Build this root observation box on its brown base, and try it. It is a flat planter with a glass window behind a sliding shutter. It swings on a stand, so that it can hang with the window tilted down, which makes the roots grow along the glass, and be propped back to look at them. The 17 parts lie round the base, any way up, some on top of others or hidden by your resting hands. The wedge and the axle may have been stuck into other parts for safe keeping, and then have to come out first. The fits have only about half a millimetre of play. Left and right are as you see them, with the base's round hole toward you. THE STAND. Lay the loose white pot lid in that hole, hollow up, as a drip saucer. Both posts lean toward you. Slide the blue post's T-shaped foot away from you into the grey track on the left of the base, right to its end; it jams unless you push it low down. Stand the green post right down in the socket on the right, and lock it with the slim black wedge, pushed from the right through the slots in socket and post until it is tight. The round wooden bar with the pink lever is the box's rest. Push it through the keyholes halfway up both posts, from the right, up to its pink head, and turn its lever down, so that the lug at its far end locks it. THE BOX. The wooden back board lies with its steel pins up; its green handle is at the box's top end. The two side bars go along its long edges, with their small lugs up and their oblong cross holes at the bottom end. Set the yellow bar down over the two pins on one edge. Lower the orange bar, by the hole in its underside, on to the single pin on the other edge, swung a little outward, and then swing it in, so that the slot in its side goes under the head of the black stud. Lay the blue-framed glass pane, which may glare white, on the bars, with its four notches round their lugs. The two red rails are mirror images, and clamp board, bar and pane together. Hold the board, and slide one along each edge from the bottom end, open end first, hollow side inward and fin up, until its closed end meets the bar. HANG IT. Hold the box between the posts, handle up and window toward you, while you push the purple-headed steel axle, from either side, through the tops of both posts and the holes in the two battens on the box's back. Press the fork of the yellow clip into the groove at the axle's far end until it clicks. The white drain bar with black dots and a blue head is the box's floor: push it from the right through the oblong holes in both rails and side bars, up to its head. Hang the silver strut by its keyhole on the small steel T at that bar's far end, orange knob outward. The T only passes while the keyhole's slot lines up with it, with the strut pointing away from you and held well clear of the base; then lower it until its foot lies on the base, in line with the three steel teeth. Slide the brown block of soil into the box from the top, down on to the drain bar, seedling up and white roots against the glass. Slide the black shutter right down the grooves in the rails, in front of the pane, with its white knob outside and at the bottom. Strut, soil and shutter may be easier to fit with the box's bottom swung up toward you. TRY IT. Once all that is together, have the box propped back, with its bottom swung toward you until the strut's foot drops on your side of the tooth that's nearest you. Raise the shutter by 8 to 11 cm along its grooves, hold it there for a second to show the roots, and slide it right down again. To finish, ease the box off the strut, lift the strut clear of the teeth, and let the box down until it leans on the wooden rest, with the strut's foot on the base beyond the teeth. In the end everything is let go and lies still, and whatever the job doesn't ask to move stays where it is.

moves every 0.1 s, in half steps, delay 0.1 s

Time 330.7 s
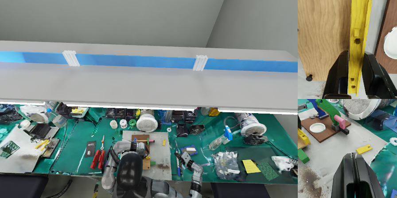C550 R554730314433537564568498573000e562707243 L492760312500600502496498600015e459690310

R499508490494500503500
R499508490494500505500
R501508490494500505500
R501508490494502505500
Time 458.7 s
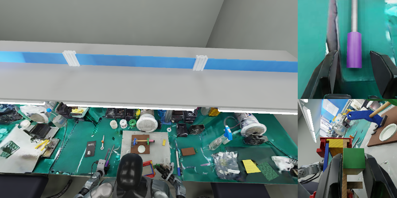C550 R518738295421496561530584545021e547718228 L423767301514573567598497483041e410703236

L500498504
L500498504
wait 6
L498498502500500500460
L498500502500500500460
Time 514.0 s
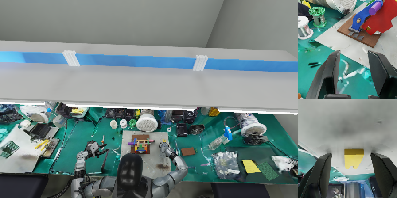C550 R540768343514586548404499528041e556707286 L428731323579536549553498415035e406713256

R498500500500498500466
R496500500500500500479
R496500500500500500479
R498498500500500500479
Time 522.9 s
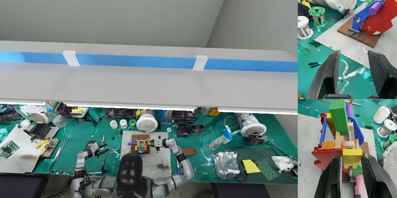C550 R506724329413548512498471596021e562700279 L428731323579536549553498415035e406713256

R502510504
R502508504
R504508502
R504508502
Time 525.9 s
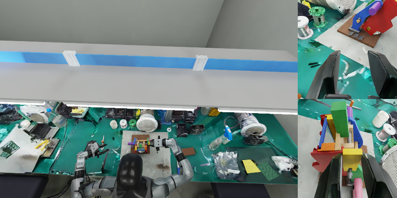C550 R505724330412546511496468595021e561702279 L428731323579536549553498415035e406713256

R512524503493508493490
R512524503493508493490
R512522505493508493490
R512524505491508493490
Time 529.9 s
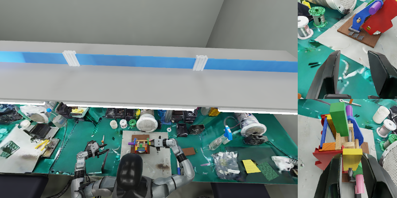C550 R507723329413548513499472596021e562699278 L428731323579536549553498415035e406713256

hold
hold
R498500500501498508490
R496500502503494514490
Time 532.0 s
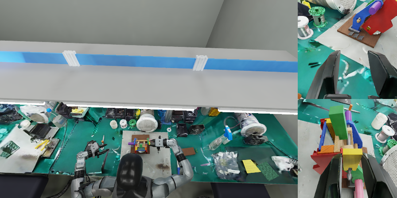C550 R506723329410542511498471596021e561702279 L428731323579536549553498415035e406713256

R502512502
R502516502
R502514502
R502510502
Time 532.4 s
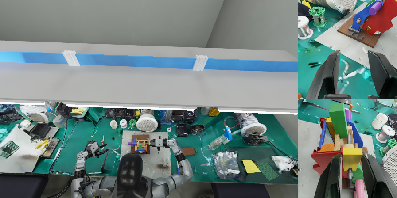C550 R506724330410541511498471596021e561703279 L428731323579536549553498415035e406713256

R502510502
R502510502
R502508502
R502508502
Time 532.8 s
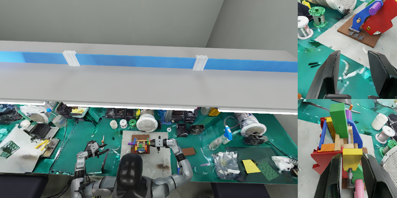C550 R506724330410541511498470595021e561703279 L428731323579536549553498415035e406713256

R502508502
R502508502
R502508502
R502508502
R502508502
R502508502
R502508502
R502508500
R502506500
R502510502
R504512502
R506516501
R506518501
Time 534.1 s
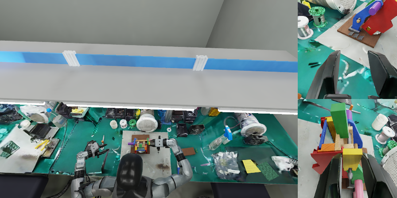C550 R506724330409541510497469595021e561703280 L428731323579536549553498415035e406713256

R506520501496504496490
R506522503496506496490
R506524503494506497490
R508526505494506495490
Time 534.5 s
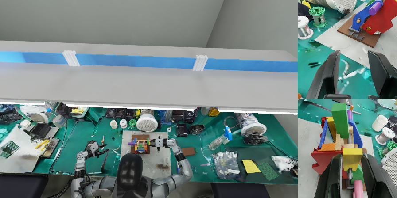C550 R505724330409541510496468595021e561704280 L428731323579536549553498415035e406713256

R508524505494506495490
R508526505494506495490
R510524505494508495490
R510524505494508495490
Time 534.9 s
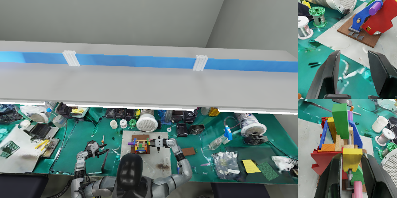C550 R505724330409540509495467594021e560704280 L428731323579536549553498415035e406713256

R510524505492508495490
R510524505492508495490
R510524505492508495490
R510524505492508495490
R510524505494508495490
R510524505492508495490
R510524505492508495490
R510524505492508495490
R510524505492508495490
R508514503494506497490
R506502499494506501490
R506494497494504503490
R506488495494504505490
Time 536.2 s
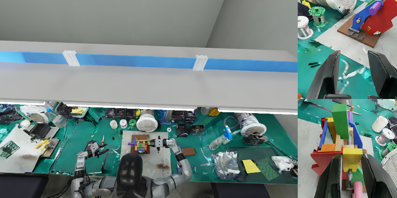C550 R505724330409540510496468595021e560704280 L428731323579536549553498415035e406713256

R506488495
R504490498
R500490498
R500490496
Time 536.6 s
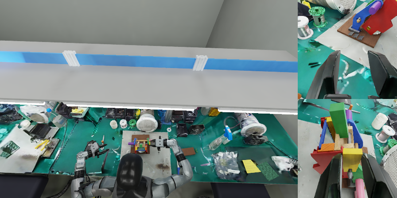C550 R506724330409541511498471596021e561703279 L428731323579536549553498415035e406713256

R500490496
R498490498
R498488498
R498488498
R498488498
R498488498
R498488498
R498488498
R498488498
R498490498
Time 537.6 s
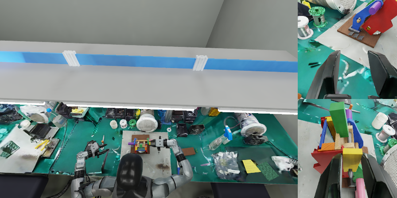C550 R506724329409541511499471596021e561703279 L428731323579536549553498415035e406713256

R498492498
R500496498
hold
hold
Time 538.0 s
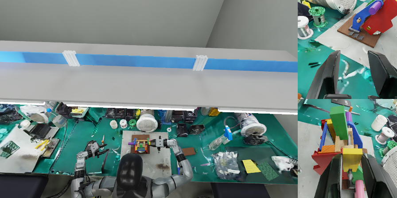C550 R506723329409540511498471596021e561703279 L428731323579536549553498415035e406713256

hold
R500502502
R500504502
R500506502
R500508502
R500512502
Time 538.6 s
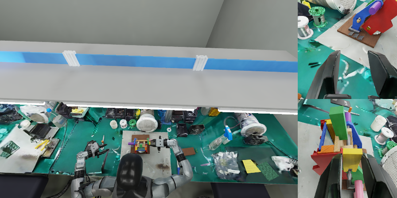C550 R506723329409539511499470595021e561703279 L428731323579536549553498415035e406713256

R500512502
R500512502
R500516502
R500514502
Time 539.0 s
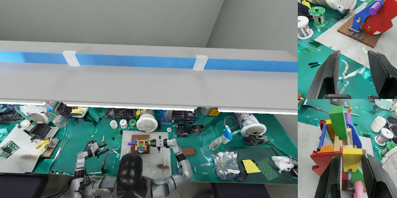C550 R506723330408538510498470595021e561704279 L428731323579536549553498415035e406713256

R500510502
R502510502
R500508502
R502508502
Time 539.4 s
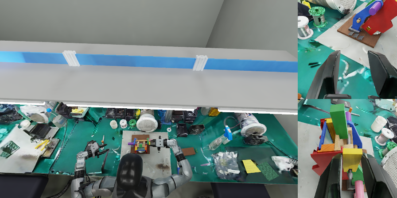C550 R506724330408538510498470595021e560704279 L428731323579536549553498415035e406713256

R502508502
R502508502
R500508502
R500508502
R500508502
R500508502
R500508502
R502508502
R500508502
R502512502
R502514502
R504516502
R504520504496502496490
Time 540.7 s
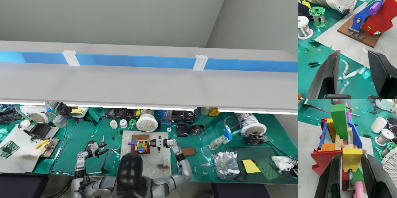C550 R506724330408538510497469595021e560705280 L428731323579536549553498415035e406713256

R504520504494502497490
R504522504494504497490
R505524506494504497490
R505526506494506497490
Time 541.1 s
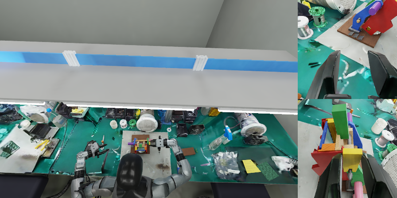C550 R506724330408537509496468595021e560705280 L428731323579536549553498415035e406713256

R505526506494506495490
R506526505494506495490
R506526505492506495490
R506526505492508495490
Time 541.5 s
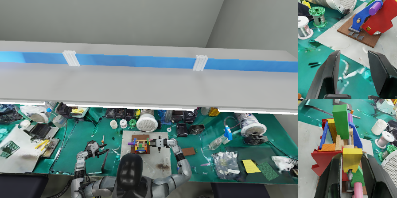C550 R506724330407536508495467594021e560705280 L428731323579536549553498415035e406713256

R506524505491508493490
R505524506492508495490
R506526505492508495490
R506524505492508495490
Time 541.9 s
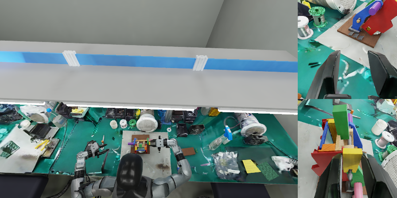C550 R506724330407537508495468594021e560705280 L428731323579536549553498415035e406713256

R506524505492508495490
R506526505492508495490
R506526505492508495490
R506524505492506495490
R506526505492508495490
R506514503494506497490
R504502502494506499490
R504494498494506499490
R504488496494504501490
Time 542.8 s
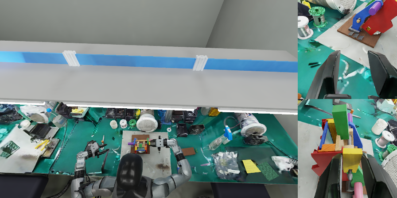C550 R506724330408537508496469595021e560705280 L428731323579536549553498415035e406713256

R504490496
R500490498
R500492498
R500494498
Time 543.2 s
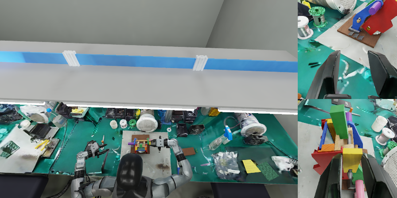C550 R507723329408538509498471596021e561704279 L428731323579536549553498415035e406713256

R500494500
R500494500
R500494500
R498494500
R498494500
R498494498
R498494500
R498494498
R500496500
R500496500
R500496500
R500496500
R500496500
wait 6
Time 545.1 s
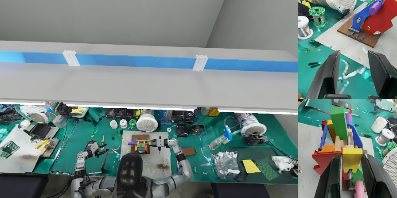C550 R507723329408538509498471596021e561704279 L428731323579536549553498415035e406713256

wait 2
R500502500
R498506502
R498506502
R498508502
R500510500
R500510500
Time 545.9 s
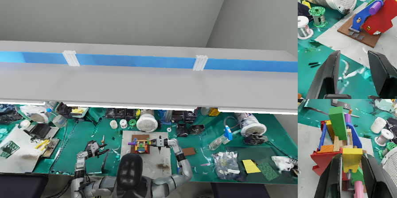C550 R507723330407537510498471596021e560704279 L428731323579536549553498415035e406713256

R498512500
R498516500
R498514500
R500512500
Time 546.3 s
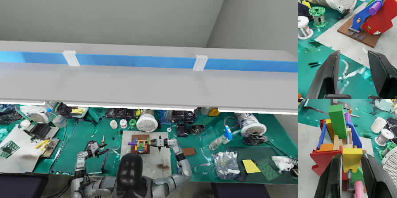C550 R506724330407536509498471596021e560705280 L428731323579536549553498415035e406713256

R500510500
R500508500
R500508500
R500508500
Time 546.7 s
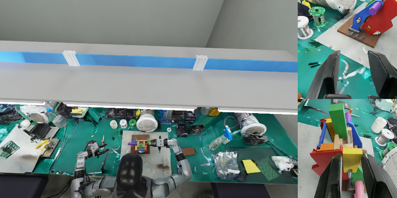C550 R506724330407537509498471596021e560705280 L428731323579536549553498415035e406713256

R500506500
R500506500
R500506500
R500506500
R500506500
R500504500
hold
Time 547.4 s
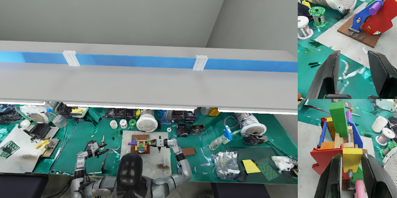C550 R507725330408537509498471596021e560705280 L428731323579536549553498415035e406713256

hold
R500504500498500500490
R500508502
R500510502498500498490
R502512502
R502508500
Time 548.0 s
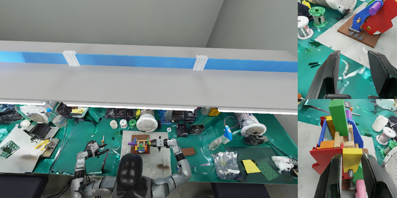C550 R507726330408537509498472596021e560706280 L428731323579536549553498415035e406713256

R500506500
R498508500
R500508500
R500508500
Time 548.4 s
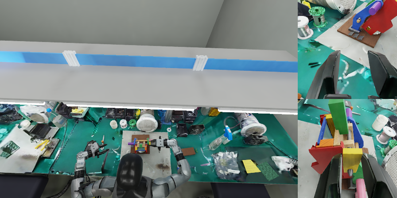C550 R506727331408537509498471596021e559706280 L428731323579536549553498415035e406713256

R500508500
R500506500
R502508500
R502508498
R502506500
R500506500
R502508500
R502508500
R502508500
R500506498
R500506498
R500506500
R500502500
R500496500500500500490
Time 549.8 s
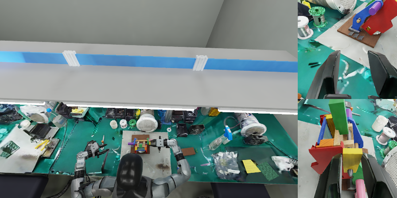C550 R506727331407537509498471596021e559707280 L428731323579536549553498415035e406713256

hold
hold
R500500500
R500502500
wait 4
R500500500500500500522
R500500500500500500522
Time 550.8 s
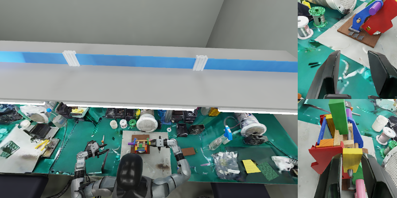C550 R506727331407537509498471596023e559707281 L428731323579536549553498415035e406713256

R500500498500500500518
hold
hold
R498496498
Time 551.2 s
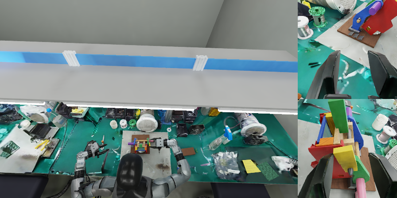C550 R507727331408537509498471596042e559707280 L428731323579536549553498415035e406713256

R498496500
hold
hold
R506494499
R512492499
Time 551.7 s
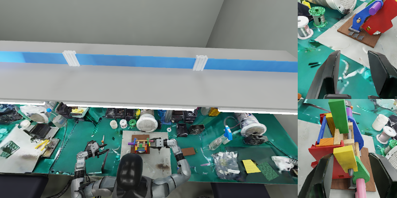C550 R506727330408537509498471596042e559707280 L428731323579536549553498415035e406713256

R516488499
R518486498
R516486499
R514486499
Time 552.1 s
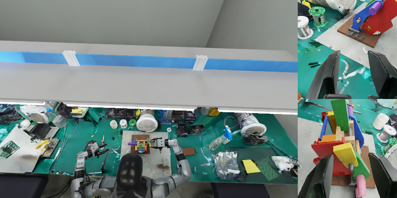C550 R509727330408538509497471596042e560706280 L428731323579536549553498415035e406713256

R512488501
R512490501
R510490499
R510490499
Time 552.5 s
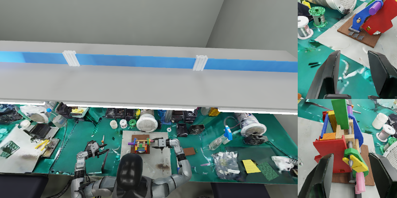C550 R511726330408538509497471596042e560706279 L428731323579536549553498415035e406713256

R510490499
R510488499
R510488499
R510490499
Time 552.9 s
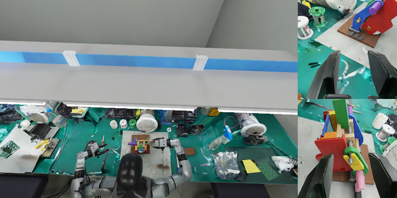C550 R512725330408538509497471596042e560705279 L428731323579536549553498415035e406713256

R510490501
R510490501
R510490501e504484500
R510488499e504482500
